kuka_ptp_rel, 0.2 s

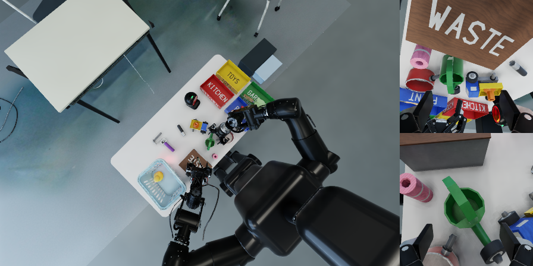R joints 92 -13 -38 76 83 -6 -26, 356 -35 108, 1 50 -87, 100 -5 -2, 86. L joints -98 50 31 -118 85 -22 6, 315 136 185, 28 -41 -87, 86 51 4, 83. Camera 385 66 1047, 7 -7 -100, -71 -71 0

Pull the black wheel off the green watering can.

R: PTP_REL {A1 -0.77, A2 1.50, A3 0.14, A4 -1.31, A5 0.04, A6 -0.15, A7 0.11}
R: GRIP(86.7)
L: GRIP(83.7)
